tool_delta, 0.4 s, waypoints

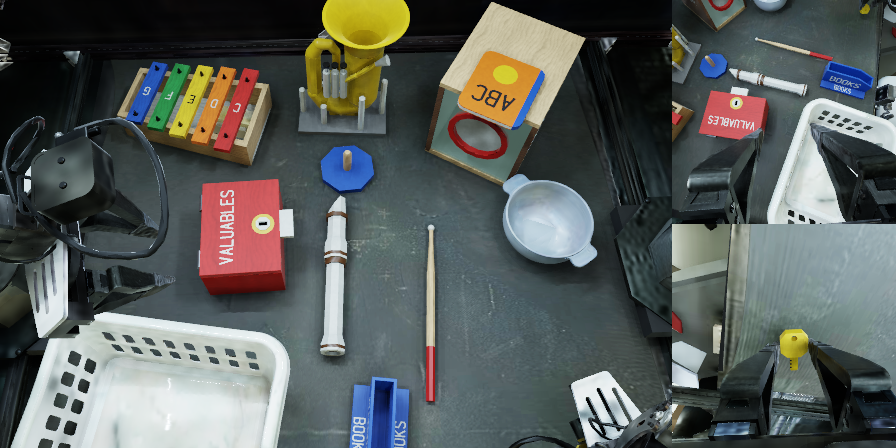R 289 719 68, 1 100 3, -31 -2 95, 27. L -167 496 218, 68 71 20, 29 0 -96, 45. Camera 770, 0 89 45, 100 1 0

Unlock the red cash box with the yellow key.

R512509495502502534473 L500500500500500500499
